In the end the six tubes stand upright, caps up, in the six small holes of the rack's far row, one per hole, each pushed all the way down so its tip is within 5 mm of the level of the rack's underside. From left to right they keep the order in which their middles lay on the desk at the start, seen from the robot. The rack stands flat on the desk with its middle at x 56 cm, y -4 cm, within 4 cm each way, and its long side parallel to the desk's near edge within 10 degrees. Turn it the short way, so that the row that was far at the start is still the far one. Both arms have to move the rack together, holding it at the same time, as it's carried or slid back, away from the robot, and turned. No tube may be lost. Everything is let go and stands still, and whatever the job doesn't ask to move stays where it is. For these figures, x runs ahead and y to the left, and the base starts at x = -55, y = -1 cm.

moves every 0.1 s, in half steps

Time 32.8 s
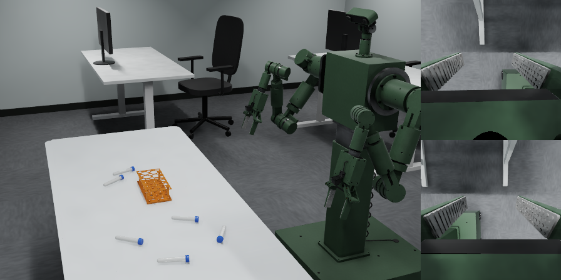C521 R548713832470595489467500594087e592700855 L607714620476596489467503594087e660696634 E500536

R500486500e500486500 L500486500e500486500 B500500498
R500472500e500472500 L500472500e500472500
R496466499e512464502 L498466499e507464505
R500464500e514460503 L500464500e509460505
R498464499e522460504 L498466499e514460507
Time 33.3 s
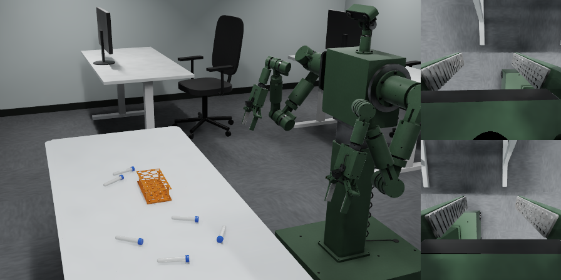C521 R548706832470595489467500594086e589694855 L606707620476596489467503594087e658690633 E500536

R502464501e524458504 L500464500e514456507
R501464498e516460502 L500464500e509458505
R501464498e508460501 L500462500e506460502
R498464499e516460502 L498464499e511460504
R500462500e518458502 L501464498e513458507
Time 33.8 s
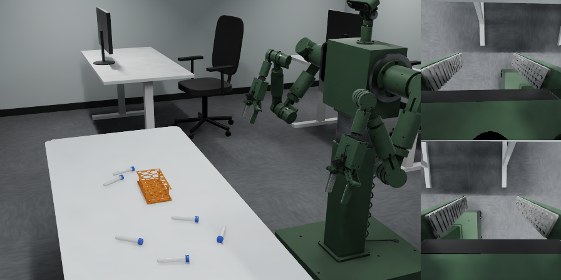C521 R548697832470595489467500594086e591685855 L606698620476596489467503594087e659681633 E500536

R500462500e510460501 L503464499e507460505
R498464499e520460503 L498464499e513460507
R500464500e522458504 L500462500e513456507
R501464498e514460503 L500464500e509460505
R503464499e506462502 L500464500e504462501
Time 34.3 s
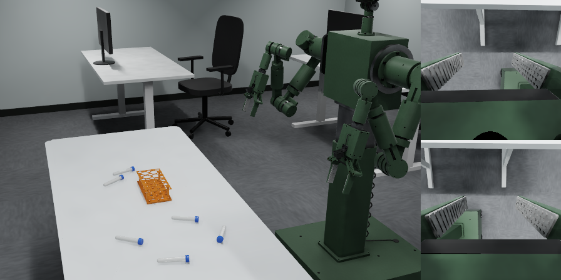C521 R548688832470595489467500595086e590676855 L606689620476596489467503594087e659672633 E500536

R498464499e516462503 L498466499e509462505
R500464500e516460502 L502464501e509458505
R500464500e508462501 L502462501e506460502
R500464500e502462501 L500462500e500462500
R496466499e512464502 L496468499e507464505
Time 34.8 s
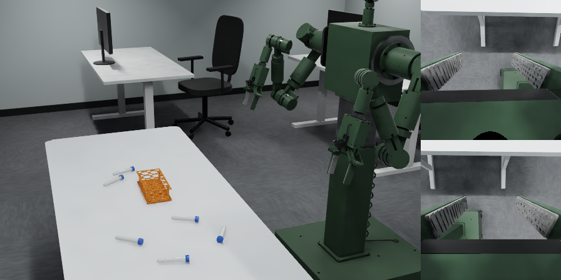C521 R548680832470595489467500594086e591668855 L606681620476596489467503594087e659664633 E500536

R500478500e513476500 L500480500e509476505
R502492501e504490499 L502492501e504490501
Re502498501 Le500498500
Re500498500 Le500498500
Re500498500 Le500498500
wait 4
B505499499
B510498499
B515498499
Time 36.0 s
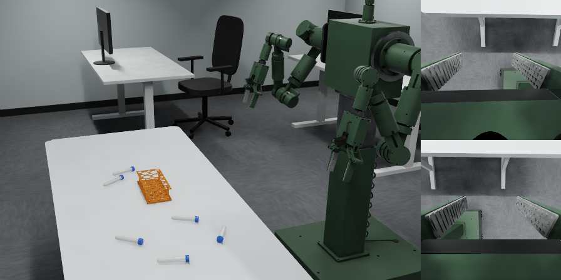C521 R547678832470595489467500595086e591666855 L605679620476596489467503594087e659662633 E500536

B518497499
B519497499
B519496499
B519496499
B519496499
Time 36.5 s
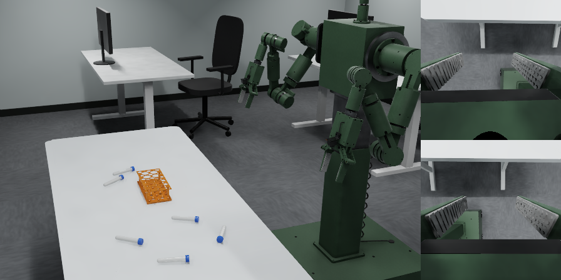C521 R541678831470595489468500595086e585666854 L599679619476596489468503595087e652662632 E500536

B519497499
B519497499
B519497499
B519496499
B519496499
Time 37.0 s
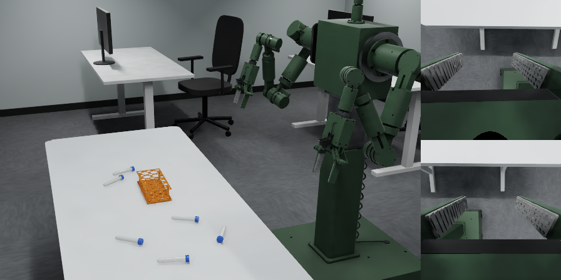C521 R535678830470595489468500595086e579666853 L593679618476596489468503595087e646662631 E500536

B519496499
B519497499
B519497499
B519497499
B519496499
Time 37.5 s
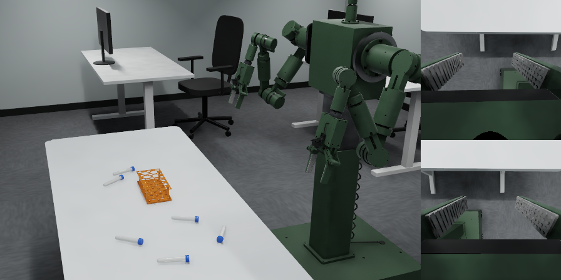C521 R529678829470595489468500595086e574666852 L586679617476596489468503595087e640662630 E500536

B519496499
B520496499
B520496499
B520497499
B519497499
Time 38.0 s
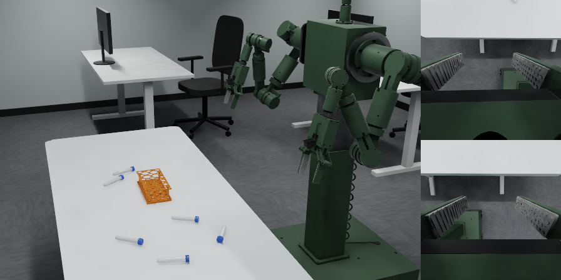C521 R523678828470595489468500595086e567666852 L580679616476596489468503595087e633662629 E500536

B519497499
B519496499
B519496499
B519496499
B519496499
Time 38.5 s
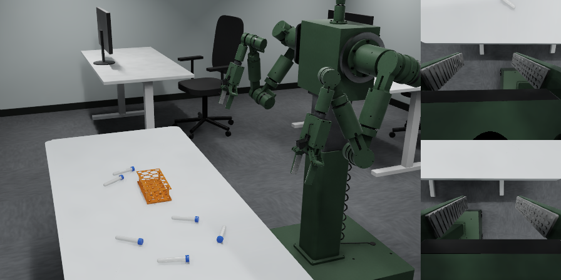C521 R517678827470595490468500595086e562666851 L573679615476596489468503595087e627662628 E500536

B519497499
B519497499
B519497499
B519496499
B519496499
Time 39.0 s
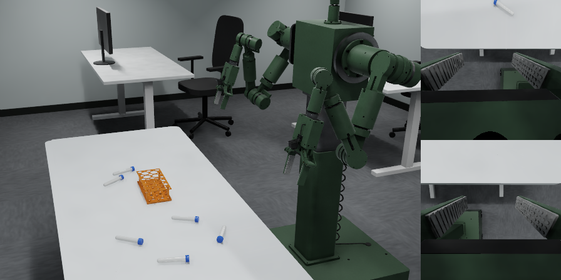C521 R511678826470595490468500595086e556666850 L567679614476596489468503595087e620662627 E500536

B519496499
B520497499
B520497499
B520497499
B519496499
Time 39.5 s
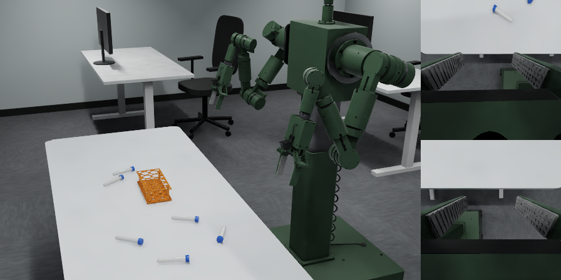C521 R505678825470595490469500595086e550666849 L561679613476596489469503595087e614662626 E500536

B519496499
B519496499
B519496499
B519497499
B519497499
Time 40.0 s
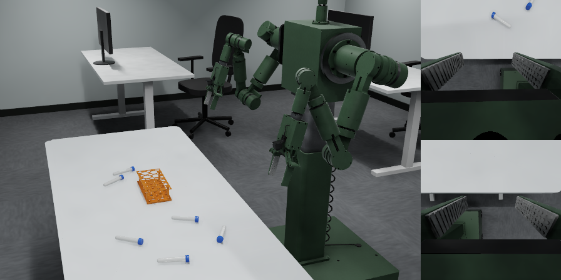C521 R499678825470595490469500595086e544666848 L554679612476596489469503595087e608662625 E500536

B519497499
B519497499
B519496499
B519496499
B519496499
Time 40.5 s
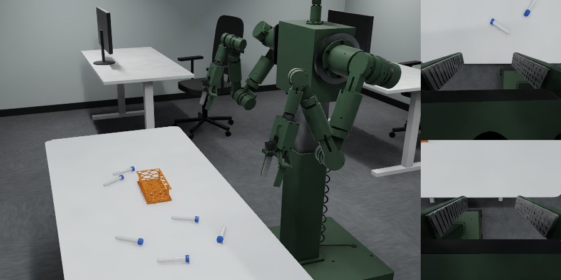C521 R493678824470595490469500595086e538666847 L548679611476596489469503595087e601662624 E500536

B519496499
B519497499
B519497499
B520497499
B520496499
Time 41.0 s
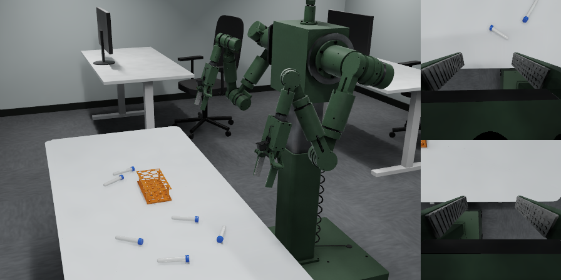C521 R487678823470595490469500595086e532666846 L541679610476596489469503595087e595662623 E500536

B520496499
B519496499
B519496499
B519497499
B519497499
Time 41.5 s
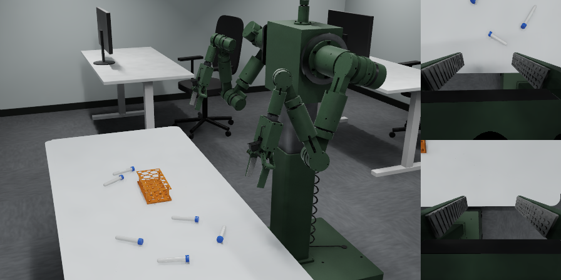C521 R481678822470595490469500595086e526666845 L535679610476596489469503595087e588662622 E500536

B519497499
B519496499
B519496499
B519496499
B519497499
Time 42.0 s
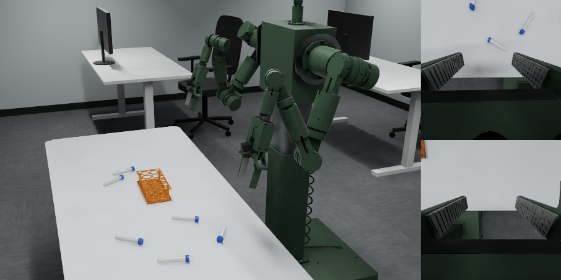C521 R475678822470595490469500595086e520666844 L528679609476596489470503595087e582662621 E500536

B519497499
B519497499
B519496499
B520496499
B520496499
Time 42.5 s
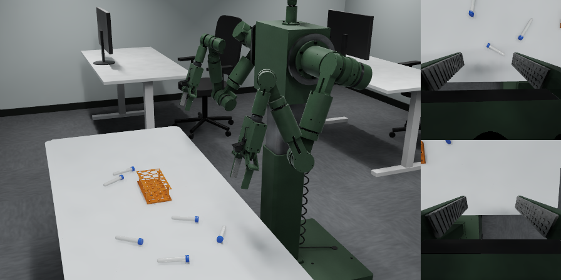C521 R469678821470595490470500595086e514666843 L522679608476596489470503595087e576662620 E500536

B520496499
B519497499
B519497499
B519497499
B519496499
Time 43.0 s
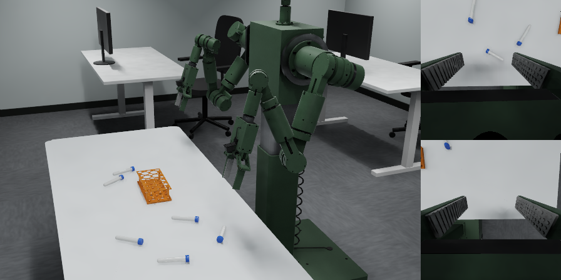C521 R463678820470595490470500595086e508666843 L515679607476596489470503595087e569662619 E500536

B519496499
B519496499
B519497499
B519497499
B519497499
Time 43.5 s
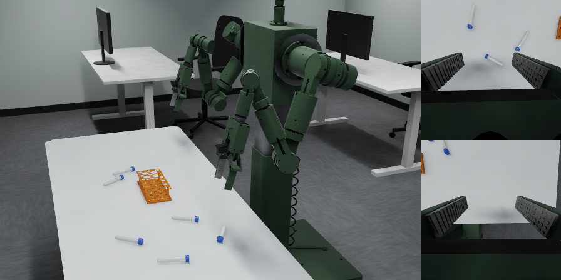C521 R457678819469595490470500595086e502666842 L509679606476596489470503595087e563662618 E500536

B519496499
B520496499
B515497499
B510498499
B505499500
